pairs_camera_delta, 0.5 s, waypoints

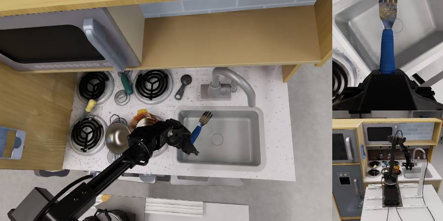R 51 97 630, 36 34 87, 77 42 -48, 24. Camera 767, -18 -26 -95

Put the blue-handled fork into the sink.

position x=+41 y=+14 z=+95 rotation rx=+3.1 ry=+5.5 rz=+22.5 grip=-24
